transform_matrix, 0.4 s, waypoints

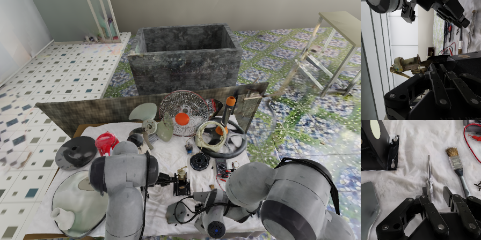R 298 -62 38, 57 -2 -82, -3 -100 1, 35. L 400 104 148, -7 -100 0, -1 0 -100, 11. Camera -58 73 1108, 69 -2 -72, -6 -100 -3
right matrix: 0.822 -0.027 0.569 0.298 -0.018 -1.000 -0.021 -0.062 0.569 0.007 -0.822 0.038; gripper: 0.035
left matrix: -0.998 -0.006 -0.068 0.400 0.068 -0.001 -0.998 0.104 0.006 -1.000 0.002 0.148; gripper: 0.011

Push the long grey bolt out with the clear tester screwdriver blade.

right matrix: 0.821 -0.047 0.569 0.305 -0.035 -0.999 -0.032 -0.057 0.570 0.007 -0.822 0.020; gripper: 0.036
left matrix: -0.998 -0.006 -0.068 0.400 0.068 -0.001 -0.998 0.104 0.006 -1.000 0.001 0.148; gripper: 0.000
